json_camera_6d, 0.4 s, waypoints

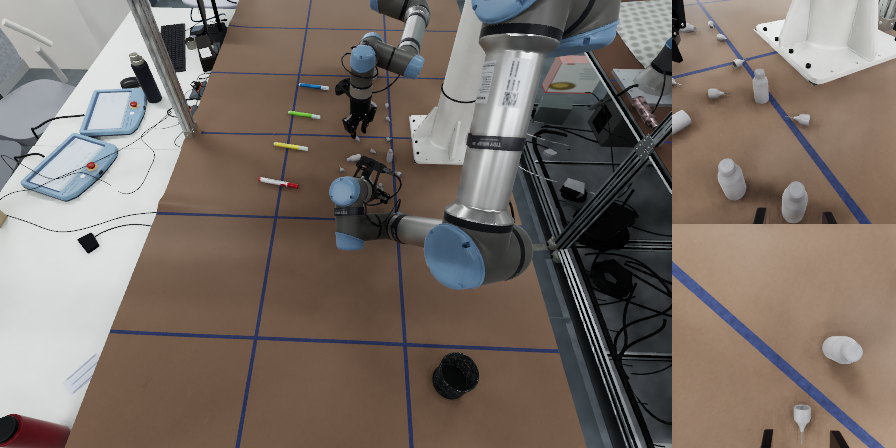R 84 -340 1411, 0 58 82, 80 -49 35, 48. L 134 -109 1252, 38 -8 92, 84 44 -31, 47. Camera 1006, 0 -57 -82
{"right": {"position": [0.084, -0.340, 1.411], "rotation": [-0.603, -0.651, 0.460, 0.798, -0.494, 0.346], "gripper": 0.048}, "left": {"position": [0.134, -0.109, 1.252], "rotation": [0.383, -0.894, -0.234, 0.843, 0.442, -0.307], "gripper": 0.047}}

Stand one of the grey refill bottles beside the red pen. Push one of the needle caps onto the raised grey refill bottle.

{"right": {"position": [0.084, -0.326, 1.438], "rotation": [-0.610, -0.647, 0.457, 0.792, -0.500, 0.350], "gripper": 0.040}, "left": {"position": [0.147, -0.112, 1.281], "rotation": [0.380, -0.895, -0.233, 0.843, 0.439, -0.311], "gripper": 0.047}}
